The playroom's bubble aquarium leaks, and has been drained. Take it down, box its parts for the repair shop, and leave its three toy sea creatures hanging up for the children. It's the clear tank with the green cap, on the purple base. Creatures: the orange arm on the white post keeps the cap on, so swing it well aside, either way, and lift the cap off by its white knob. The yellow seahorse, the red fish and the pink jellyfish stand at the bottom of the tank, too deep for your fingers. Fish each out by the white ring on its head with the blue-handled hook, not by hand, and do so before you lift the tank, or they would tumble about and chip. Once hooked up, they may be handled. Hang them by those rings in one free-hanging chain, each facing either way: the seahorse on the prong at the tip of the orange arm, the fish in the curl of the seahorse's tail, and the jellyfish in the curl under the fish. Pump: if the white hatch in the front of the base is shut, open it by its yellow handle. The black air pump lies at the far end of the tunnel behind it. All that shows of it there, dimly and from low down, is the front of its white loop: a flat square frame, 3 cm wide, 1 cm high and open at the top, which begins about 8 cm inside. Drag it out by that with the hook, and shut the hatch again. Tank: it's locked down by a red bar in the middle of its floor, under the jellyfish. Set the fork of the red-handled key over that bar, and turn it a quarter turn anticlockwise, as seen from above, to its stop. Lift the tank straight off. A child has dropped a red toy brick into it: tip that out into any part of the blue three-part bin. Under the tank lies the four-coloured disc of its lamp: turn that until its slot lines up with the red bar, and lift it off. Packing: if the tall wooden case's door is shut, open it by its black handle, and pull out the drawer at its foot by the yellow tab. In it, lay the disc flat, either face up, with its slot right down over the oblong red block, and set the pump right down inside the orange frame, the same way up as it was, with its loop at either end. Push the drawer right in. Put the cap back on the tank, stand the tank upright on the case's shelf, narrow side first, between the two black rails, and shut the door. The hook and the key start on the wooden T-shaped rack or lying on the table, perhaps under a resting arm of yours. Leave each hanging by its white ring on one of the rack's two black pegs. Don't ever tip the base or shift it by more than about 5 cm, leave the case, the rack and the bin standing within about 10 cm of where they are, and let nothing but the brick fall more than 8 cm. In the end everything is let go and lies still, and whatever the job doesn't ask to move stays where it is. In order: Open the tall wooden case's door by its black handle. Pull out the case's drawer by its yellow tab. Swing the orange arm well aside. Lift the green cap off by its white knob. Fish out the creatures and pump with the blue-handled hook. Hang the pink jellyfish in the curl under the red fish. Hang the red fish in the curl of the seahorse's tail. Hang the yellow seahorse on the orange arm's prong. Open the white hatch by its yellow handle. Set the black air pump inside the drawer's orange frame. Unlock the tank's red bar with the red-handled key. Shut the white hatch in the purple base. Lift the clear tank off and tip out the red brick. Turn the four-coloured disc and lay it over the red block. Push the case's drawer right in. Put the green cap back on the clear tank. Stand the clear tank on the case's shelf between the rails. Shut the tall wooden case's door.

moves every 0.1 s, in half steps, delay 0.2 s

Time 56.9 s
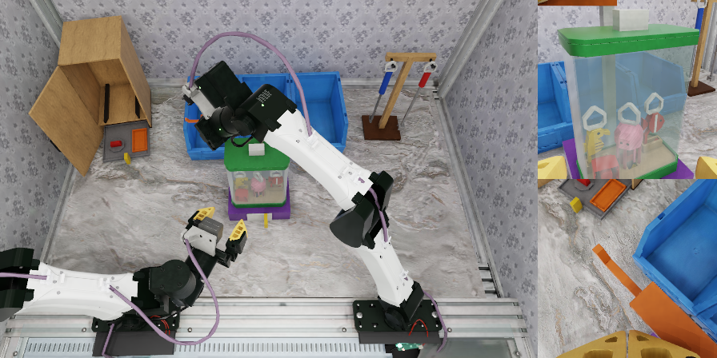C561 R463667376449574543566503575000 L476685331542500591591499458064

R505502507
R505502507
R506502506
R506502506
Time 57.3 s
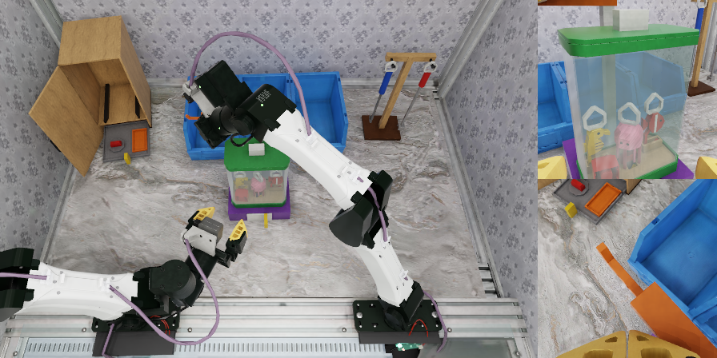C561 R463667377449574545567502574000 L476685331542500591591499458064

R507502504
R506502506
R506502506
R506502506
R507502504
R507502504
R505502503
R505502503
R498470483505500503500
R489438462509498508500
R494440441509484509540
R501446420507468513540
R521454402505456512530
R536440399506452517507
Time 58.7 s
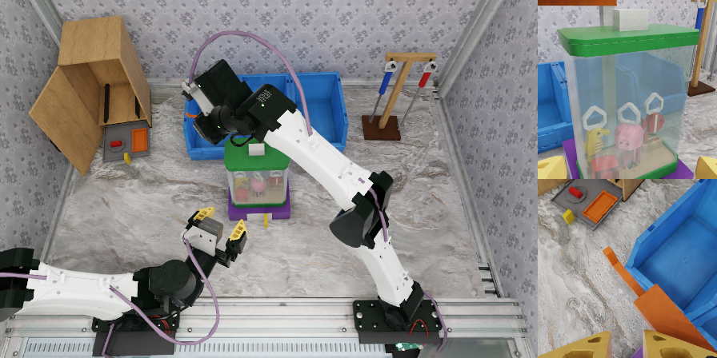C561 R463666377449572546567500574027 L476685331542500591591499458064

R542422404510448526500
R551418409511446529500
R538428420509452525500
R536440424510448524500
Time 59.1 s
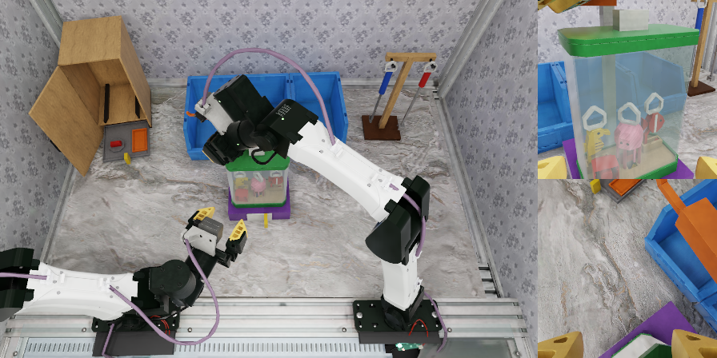C561 R471667366442573537554500584045 L476685331542500591591499458064

R535454421508440523500
R548470426507436520500
R553466438508434523500
R552474449504434521500
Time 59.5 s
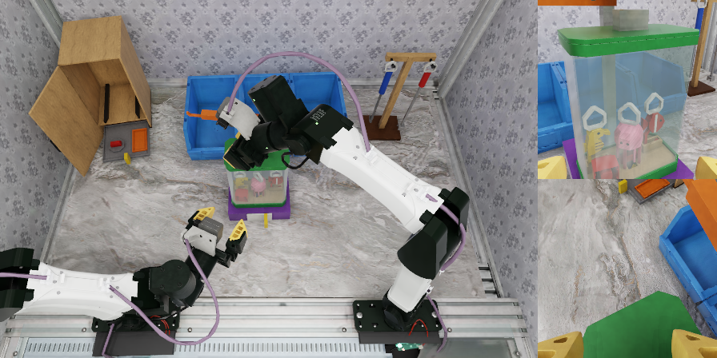C561 R480665361432568528539501592045 L476685331542500591591499458064

R545484452499436518500
R531490444494446515500
R521490446493452512500
R512488454491458511500
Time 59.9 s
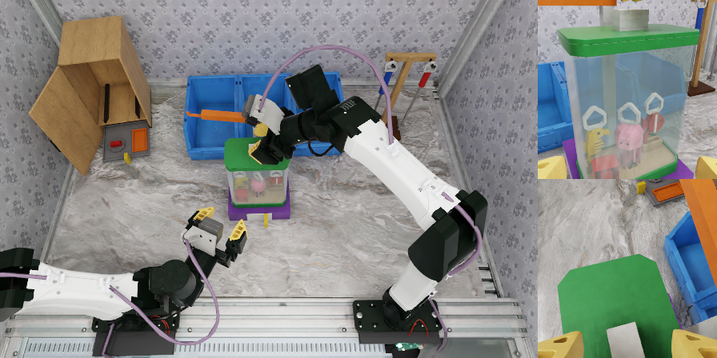C561 R490665364424563517520498598045 L476685331542500591591499458064

R511486465491464511500
R509478468493468512500
R503472458492472514500
R500470454490476513500
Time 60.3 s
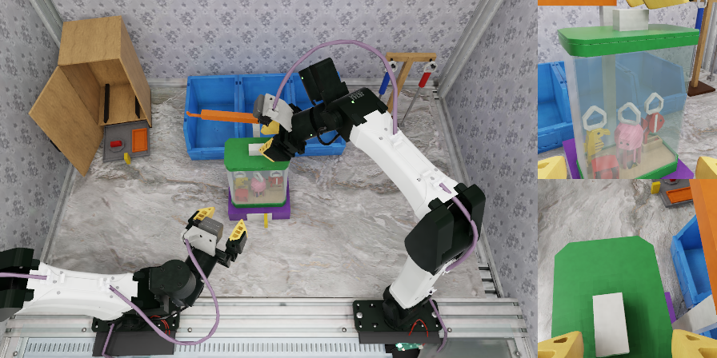C561 R494667366422562508508497600045 L476685331542500591591499458064

R499474456490478510500
R499476461490480510500
R500478463488482509500
R499478461488484509500
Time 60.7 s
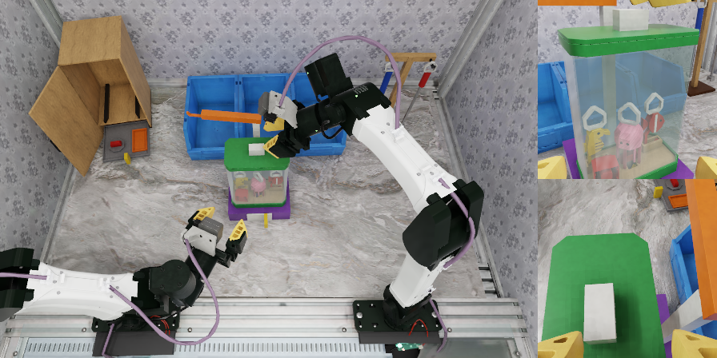C561 R496666368420560506504495600045 L476685331542500591591499458064

R494480458489486508500
R490482453489486508500
R488480452489486508500
R488480452489486508500
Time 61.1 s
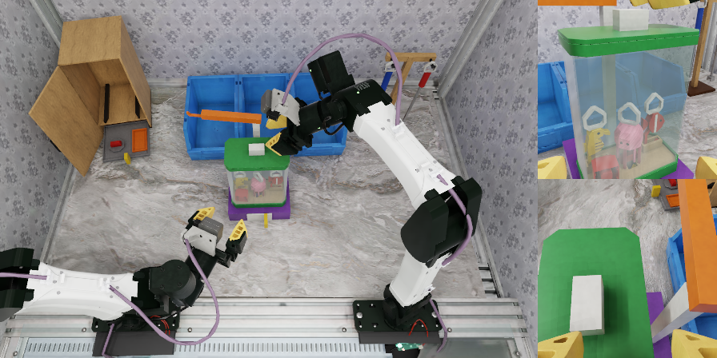C561 R497667369420560506503495600045 L476685331542500591591499458064

R488480452489486508500
R488480452489486508500
R488480452489486508500
R492482457490488506500
R492482461493490505500
R493482471495492504500
R495482476497494505500
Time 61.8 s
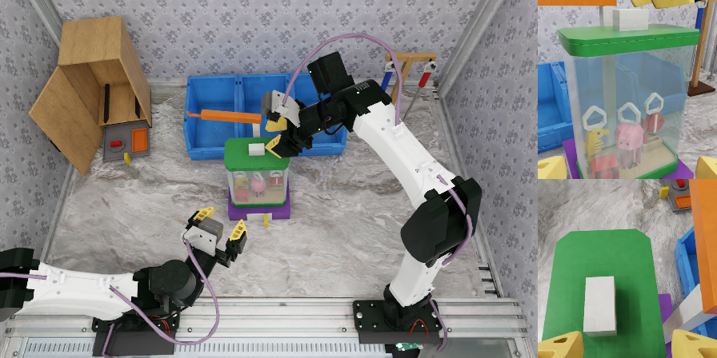C561 R497667367420559502501498600045 L476685331542500591591499458064

R496480479500494504500
R496482482500496504500
R496482482
R496482482
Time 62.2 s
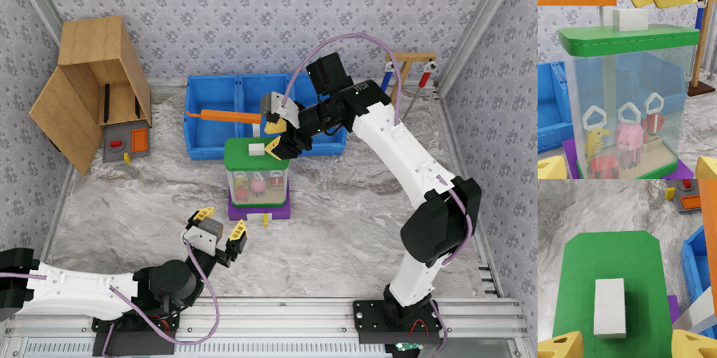C561 R496666366419559500500500600045 L476685331542500591591499458064

R496482482
R496482482
R496482482
R498482483
R499484486
R501486489
R502492492
R501494494
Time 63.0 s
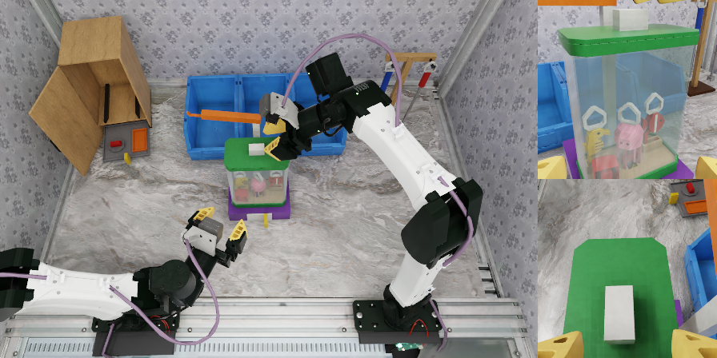C561 R496665365419558499499499600045 L476685331542500591591499458064

R503494495
R503494495
R503494495
R503494495
R502494497
R502494497
R502494497
R502494497
R502494497
R501496498
hold
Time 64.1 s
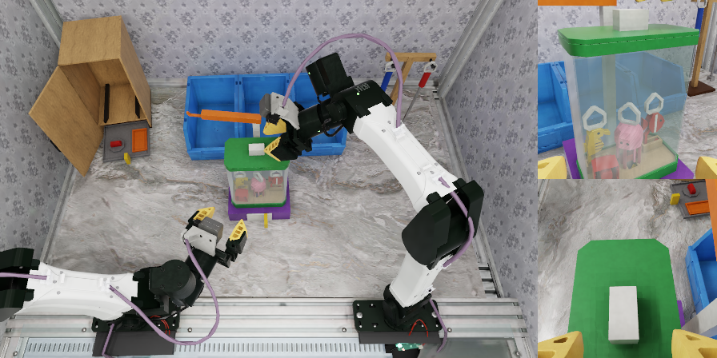C561 R496665364419558499498500600045 L476685331542500591591499458064

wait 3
R486512504
R473522508503502502500
R474522510
R473534512
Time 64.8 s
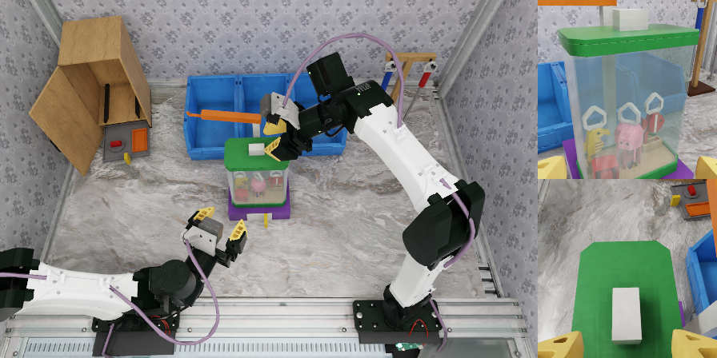C561 R495664364418558499498499600045 L476685331542500591591499458064

R479534518503506499500
R480534519504508497500
R484532516504506497500
R486532517502506497500
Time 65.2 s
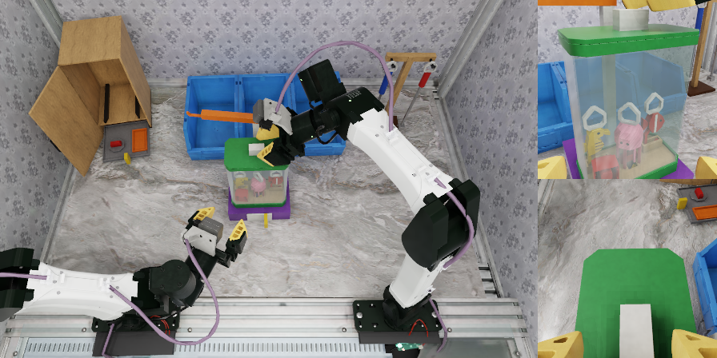C561 R492667362418557497497500600045 L476685331542500591591499458064

R489534515502506497500
R488534514503506495500
R492526514502504497500
R497510514
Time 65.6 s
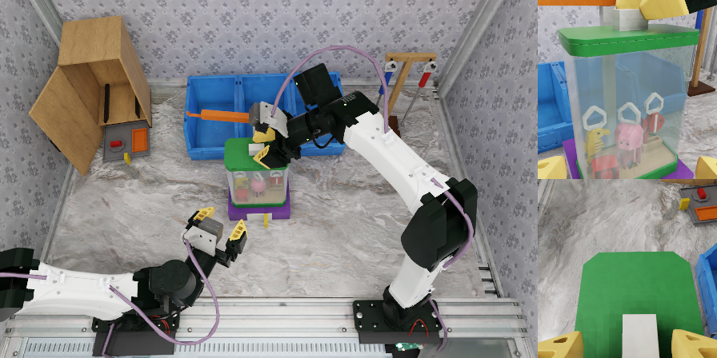C561 R490669362418557497496501600045 L476685331542500591591499458064

R500508516
R500508516
R500508516
R500508516
R500508516
R500508516
R500508516
R499508513
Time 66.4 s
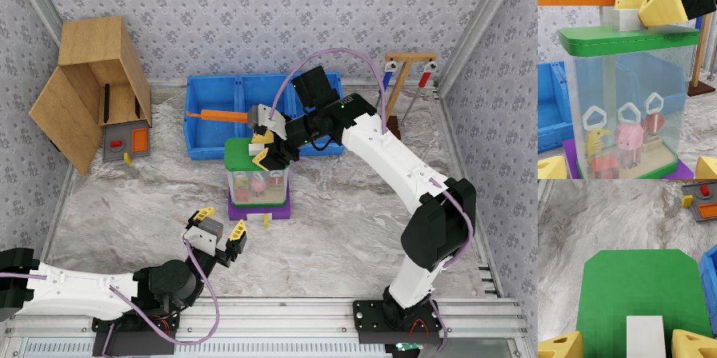C561 R489670361418557496496501600045 L476685331542500591591499458064

R500506509
R497508505
R498508503
R499508502
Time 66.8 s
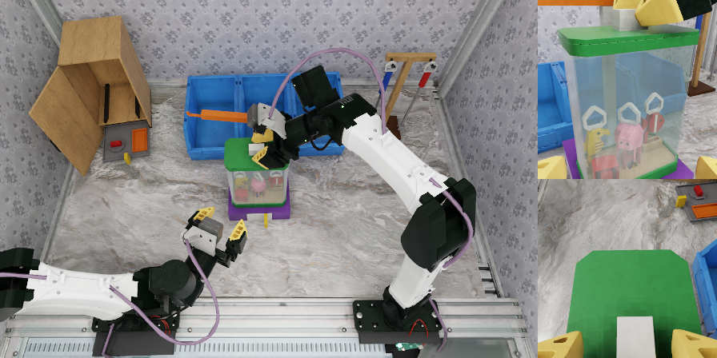C561 R489670363418557499497499600045 L476685331542500591591499458064

R499508502
R499508502
R499508502
R499508502
R499508502
R499508502
R497508501
R497510501497498501500
R497510501
R497508501
R498506499
R499506497
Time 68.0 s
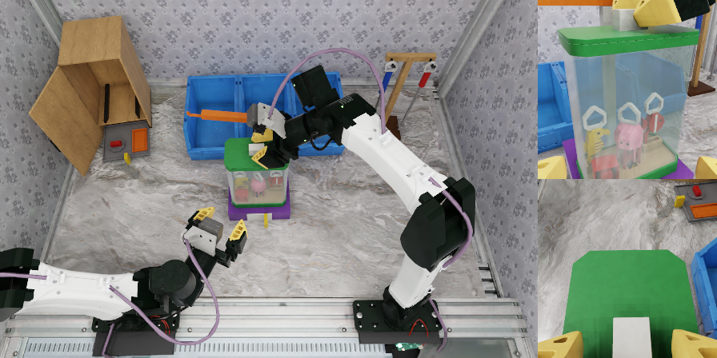C561 R489670363418557499498499600045 L476685331542500591591499458064

R499506497
R499506497
R499506497
R499506497
R499506497
R499506497
R499504497
hold
R499502497497498501495
R499502497497498501495
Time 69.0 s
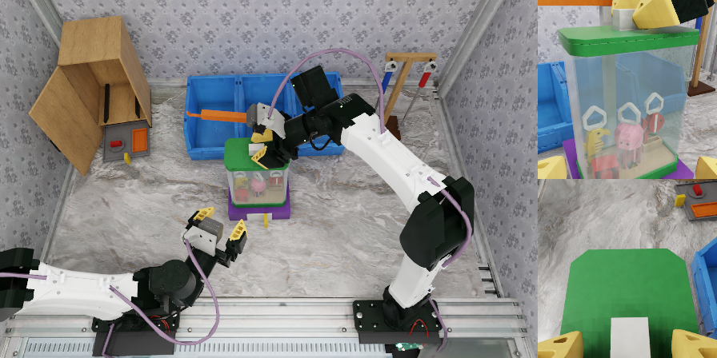C561 R489671363418558499498499600045 L476685331542500591591499458064

R499502497497500501490
R502500497499500502490
R502498497499500502490
R502498497499500502490
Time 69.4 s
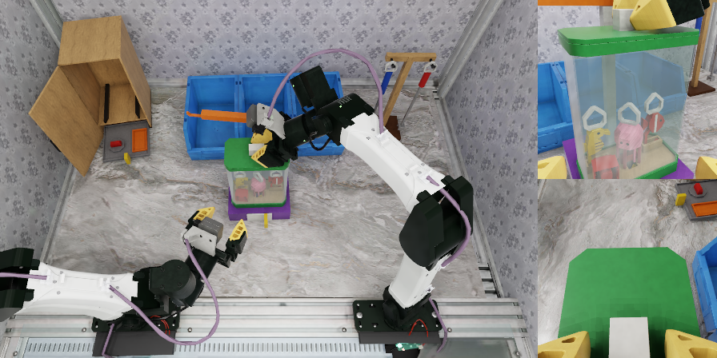C561 R489671363418558498498499600035 L476685331542500591591499458064

R502496497499500502490
R502496497499500502490
R502496497499500502490
R502496497499500502491
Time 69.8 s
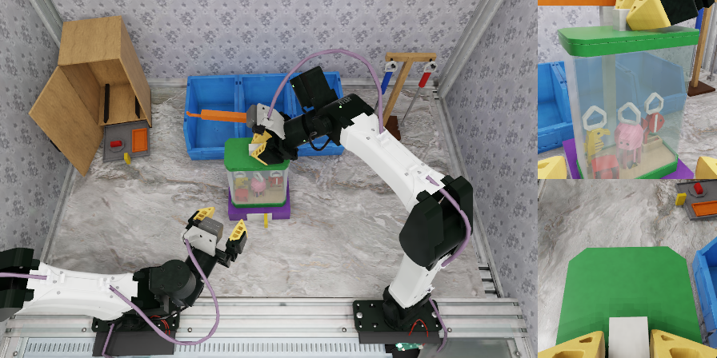C561 R489672363418558498498499600021 L476685331542500591591499458064

R502496497499500502491
R502496497499498502495
R502496497499498502495
R502496497500500500495
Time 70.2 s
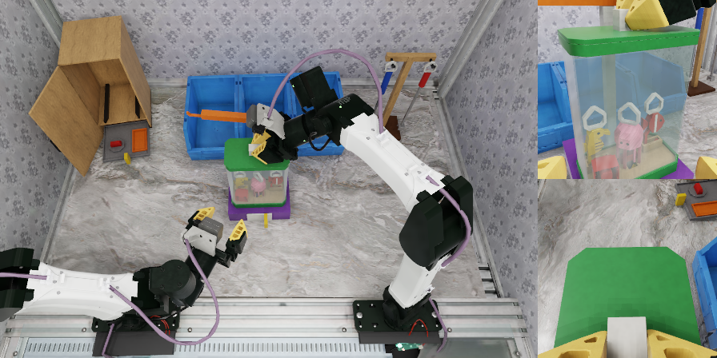C561 R489672363418558498498499600018 L476685331542500591591499458064

R502496497500500500505
R502496497
R502498497
R502498497
R502498497
R502496497
R502496497
R502496497
R502496497
R502496497
R502496497
R502498497
R505478491497498498500
R508460486493498496500
R534448480494502499500
R558448475496504500500
R564466476494506499500
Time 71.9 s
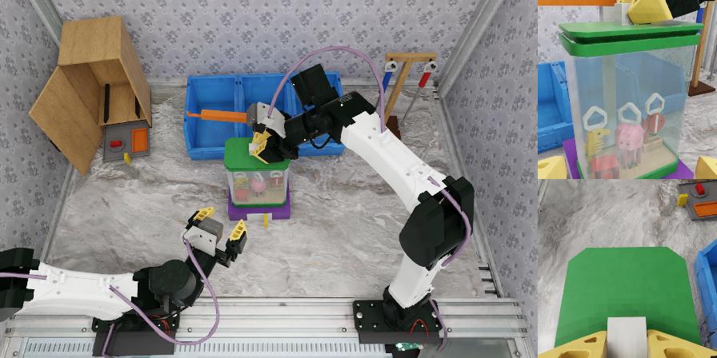C561 R489669363418558498497500600018 L476685331542500591591499458064

R574468466497506501500
R576474458496504503500
R583482455496504503500
R587478459499504502500
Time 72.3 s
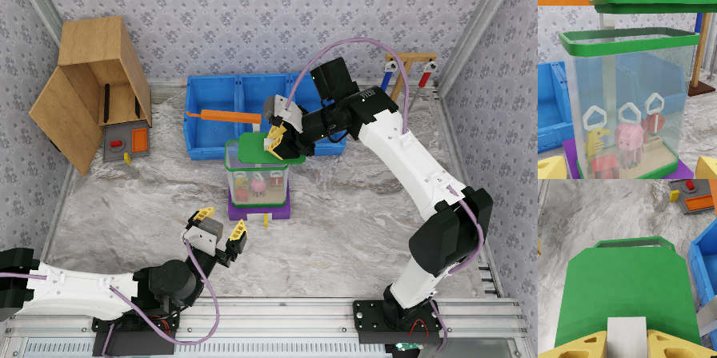C561 R499664361418558501504503600018 L476685331542500591591499458064

R586476461503504504500
R581476463504504505500
R581486470505504503500
R582492477508506502500
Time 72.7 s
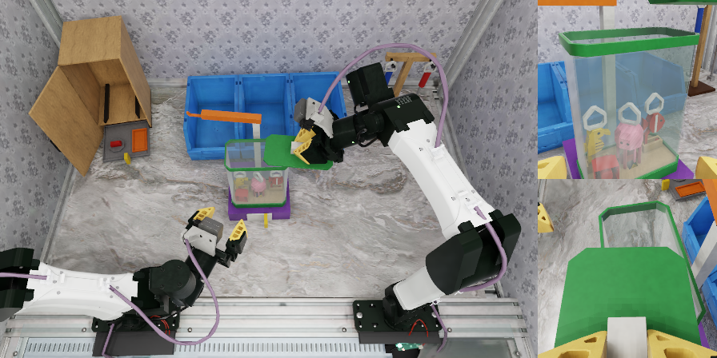C561 R513662358418557507511504599018 L476685331542500591591499458064

R576498483508506502500
R571514492508506502500
R564526500510506503500
R561536507510506503500
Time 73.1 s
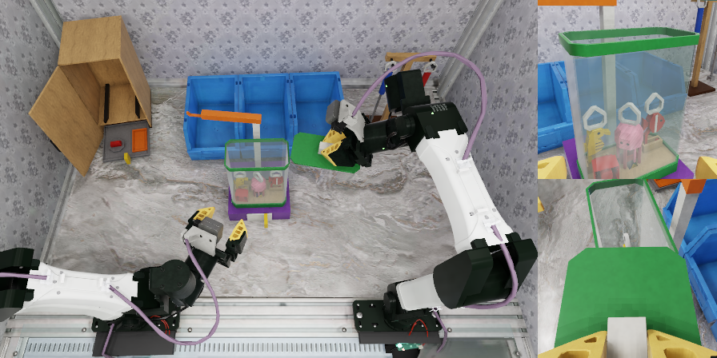C561 R527662358419556516519501598018 L476685331542500591591499458064

R548544518512504502500
R533546530518500501500
R526550540522500501500
R517534535520498502500
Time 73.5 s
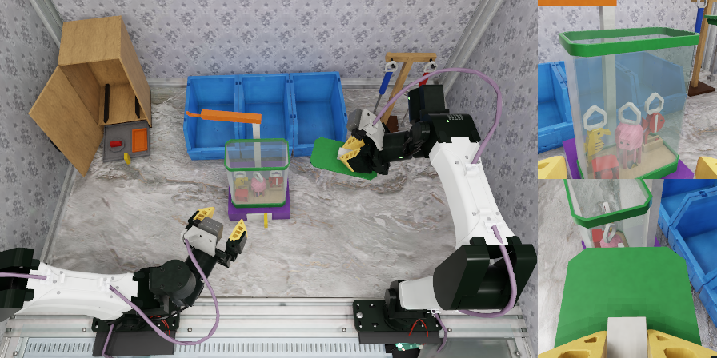C561 R538670359420556521527501596018 L476685331542500591591499458064

R513544537515498502500
R512554539513496501500
R514574540509498500500
R510554531508498502500
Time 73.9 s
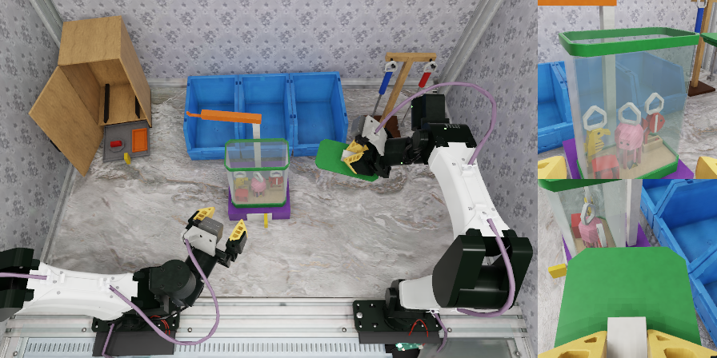C561 R541678363421556526528496596018 L476685331542500591591499458064

R509552533509498500500
R512554536512498500500
R515570538509498500500
R518582538506500501500
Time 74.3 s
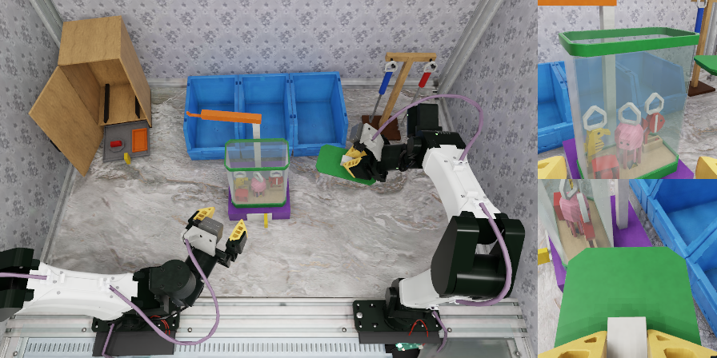C561 R543689367421556526529496596018 L476685331542500591591499458064

R517580539509500500500
R515576538512498500500
R515576538510498499500
R515578538509500500500
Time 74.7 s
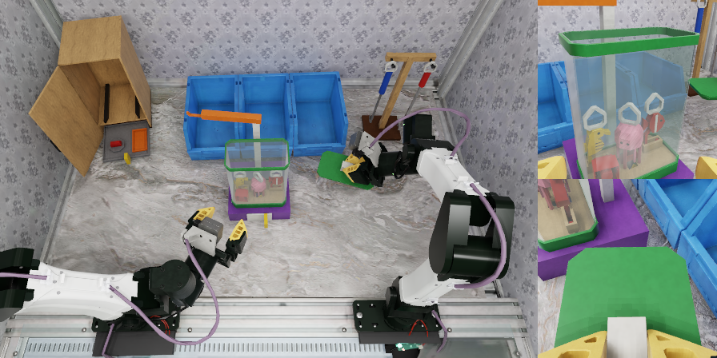C561 R545703371422556527531497595018 L476685331542500591591499458064

R516580537507500499500
R513580526504500500500
R510572519
R507562513
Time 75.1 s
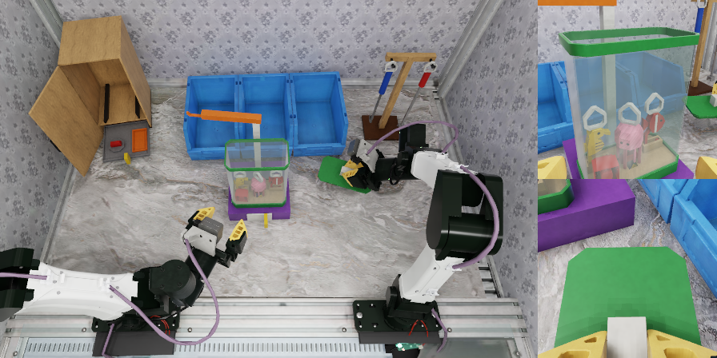C561 R548716375423557528532498595018 L476685331542500591591499458064

R504552509504498500500
R503544506
R502538501502498501500
R503534499
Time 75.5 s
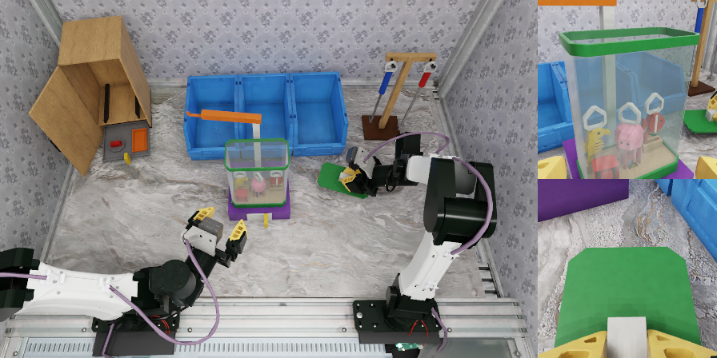C561 R548725377423557528533498594018 L476685331542500591591499458064

R502524501
R501522498499498502500
R502522497
R501526494495496502500
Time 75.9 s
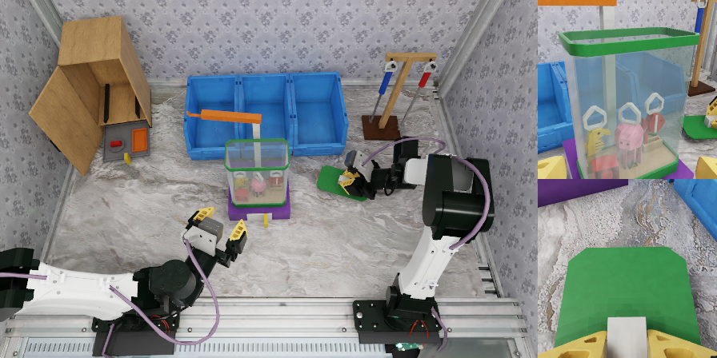C561 R548729377423557528533498594018 L476685331542500591591499458064

R499524493
R499516497496498500500
R499506502
R499506502
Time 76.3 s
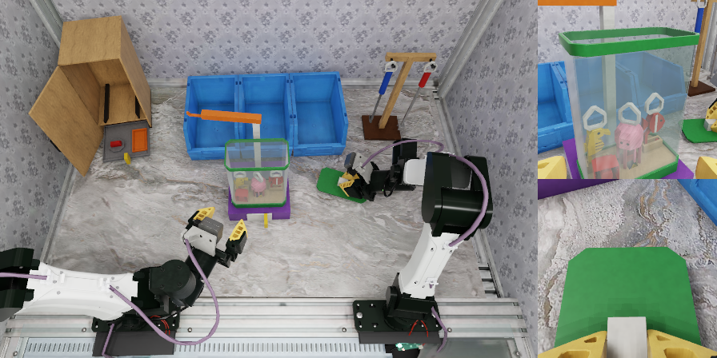C561 R548731376423557527533499594018 L476685331542500591591499458064

R499506502
R499506502
R499506502
R499506502
R499506502
R499504502
R500506500
R501504498
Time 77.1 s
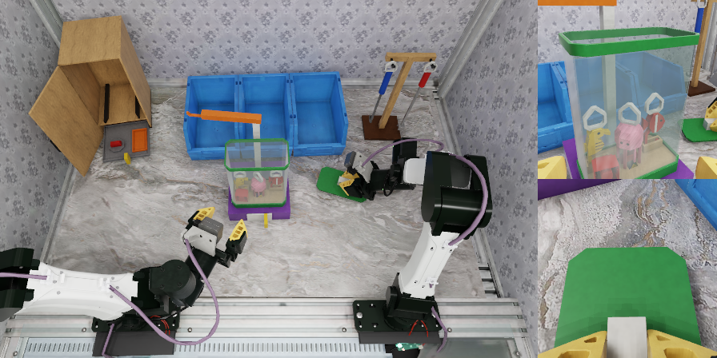C561 R548731377422557527533499595018 L476685331542500591591499458064

R501504498
R501504498
R501504498
R501504498
R498508487492498498523
R497510477488496498523
R507476479489498499514
R519444483493500501500
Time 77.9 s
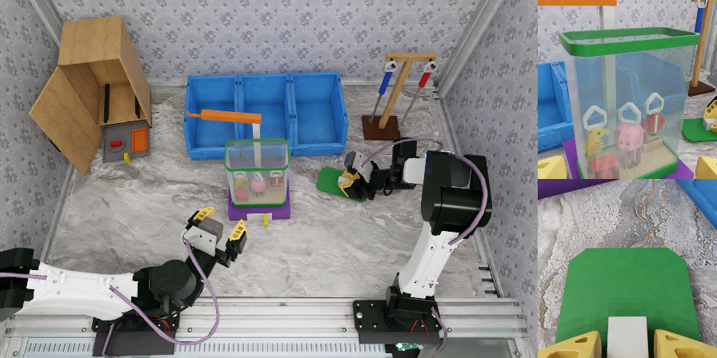C561 R548731377422557527532500595033 L476685331542500591591499458064

R528406500503506504500
R538372519513514505500
R540374518516526512500
R541392509514536517500
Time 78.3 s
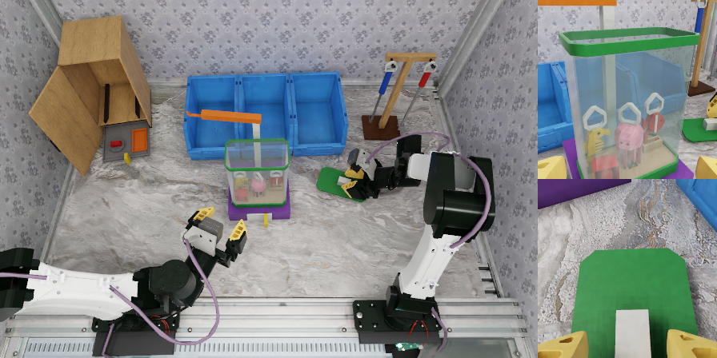C561 R551725377423558526533502594040 L476685331542500591591499458064

R541412500509542521500
R540420502509544521500
R543414513513546519500
R548408520516548516500
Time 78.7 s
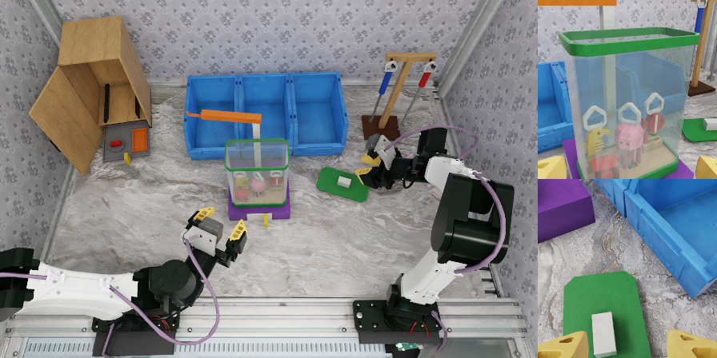C561 R558711378426552543549497587040 L476685331542500591591499458064

R554408521518552513495
R562414524517556510495
R564416525517556510500
R565414523518556513500
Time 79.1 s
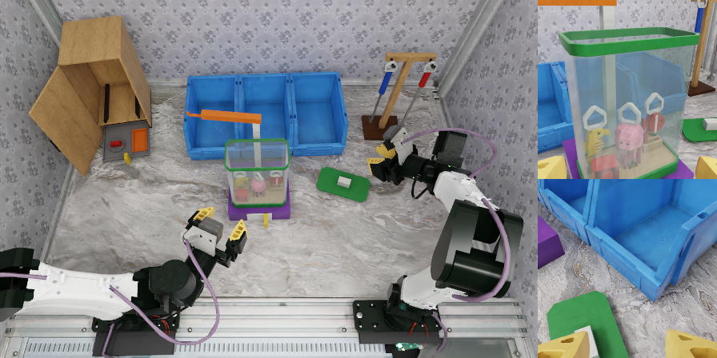C561 R564699380434543562567497574037 L476685331542500591591499458064

R564412520520556513500
R564410517522556514500
R564408517524556514500
R566406517524556514500
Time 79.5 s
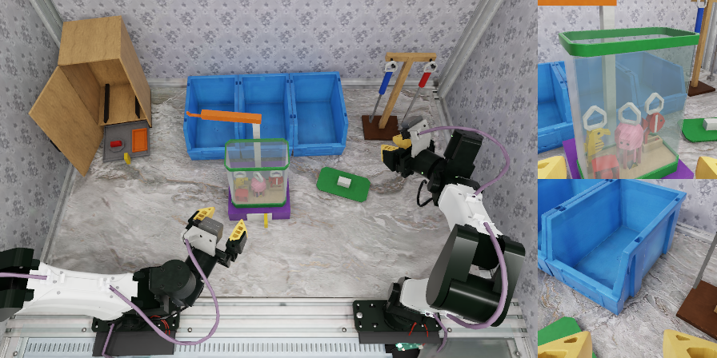C561 R572689383449536578583499556036 L476685331542500591591499458064

R563402515526554510500
R558396512527550508500
R548402509527540506500
R536406509529530502500
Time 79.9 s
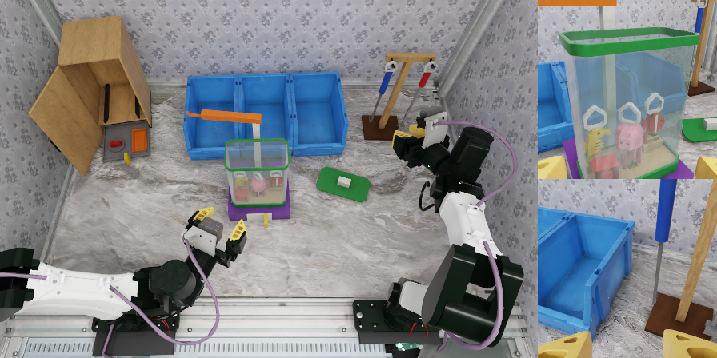C561 R579679385465528589593501536036 L476685331542500591591499458064

R524424507523520499500
R513436505520512497500
R508446502518508496500
R506448501518506496500
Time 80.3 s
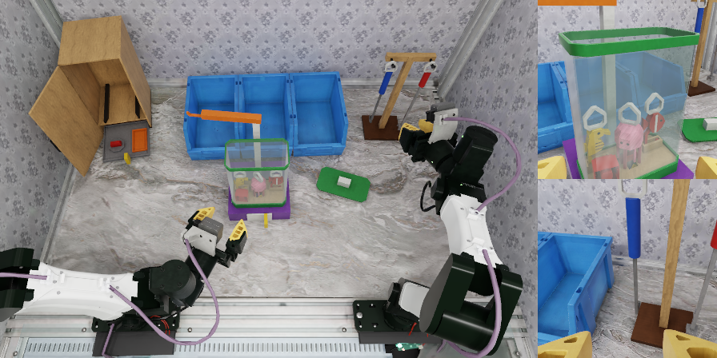C561 R582675386473525593596504527036 L476685331542500591591499458064

R506450501518508496500
R509450500516508495500
R509450500517508494500
R509450500517508494500
R509450500517508494500
R509450500517508494500
R509450500517508494500
R509450500517508494500
R509450500517508494500
R508452502516506495500
R505460503514504496500
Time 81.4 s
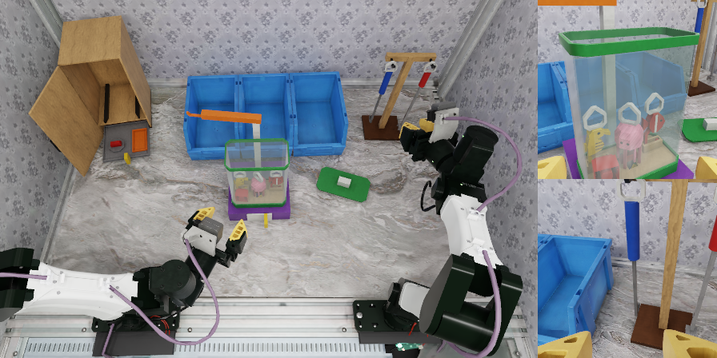C561 R582673385474524593596504526036 L476685331542500591591499458064

R503476504510504499500
R502490501
R502492501
R500496500
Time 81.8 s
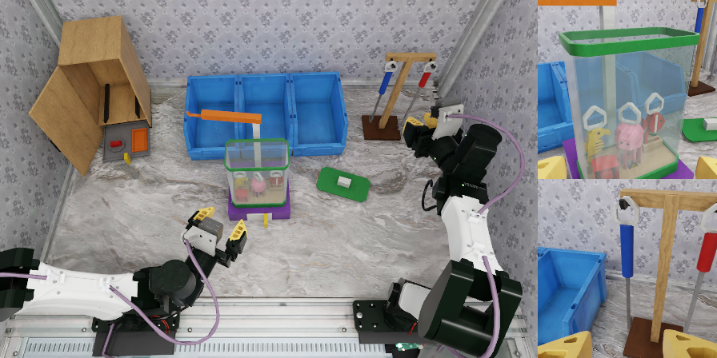C561 R583669386476520595597500524036 L476685331542500591591499458064

hold
hold
hold
hold
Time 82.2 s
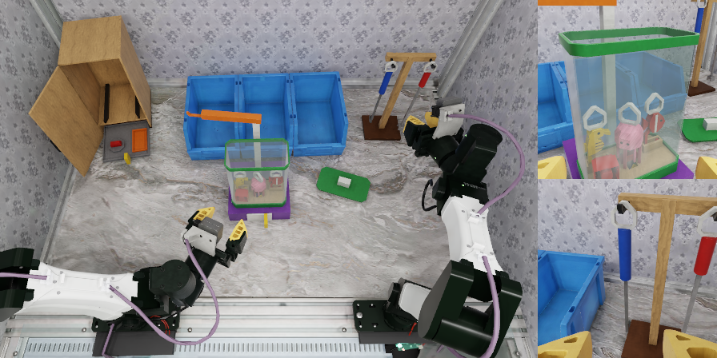C561 R583668386477519595597500524036 L476685331542500591591499458064

hold
R497502498
R498506499
R498508499
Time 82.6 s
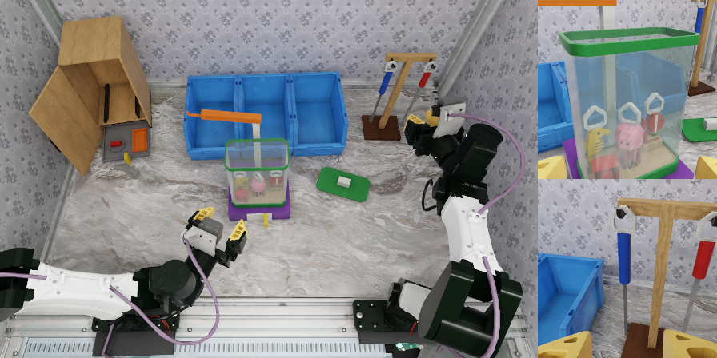C561 R583667386477518596597500523036 L476685331542500591591499458064

R500510500
R498510499
R499510497
R485508526500488496500
R472506551505476491500
R473506552505476491500
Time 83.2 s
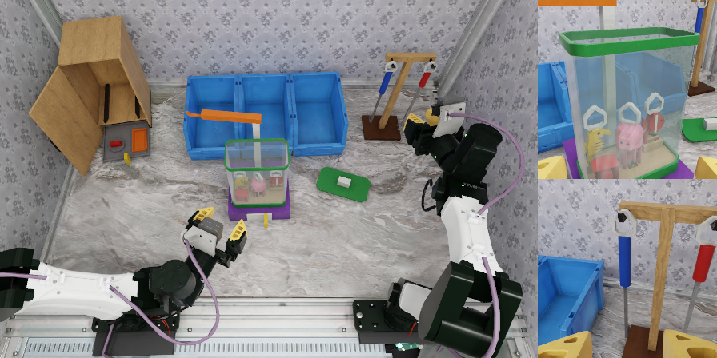C561 R583667386477517596597499523036 L476685331542500591591499458064

R476514560502476492500
R476520562499474493500
R476530576497472494500
R478540580494474494500
